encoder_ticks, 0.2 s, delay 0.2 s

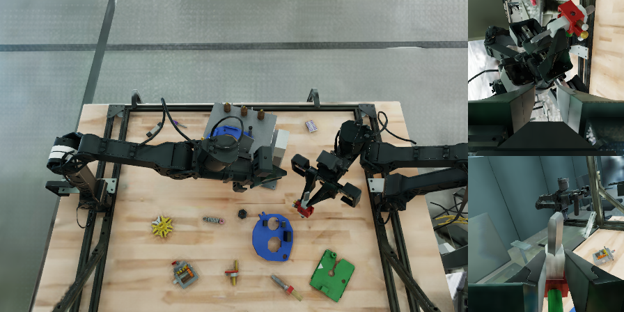R joints -16 63 29 28 -65 10, -72 -152 268, -75 66 -4, 65 72 -26, 14. L joints -3 101 85 -5 -4 -87, -20 -84 311, 2 -95 -32, 8 32 -94, 23. Camera -310 19 1023, 43 1 -90, 0 -100 -1
1867,2762,2379,2362,1312,2163,14,2015,3197,3020,1995,2002,1062,23

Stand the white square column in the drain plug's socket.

1901,2808,2374,2418,1273,2262,0,1908,3263,3053,2050,1796,1394,24
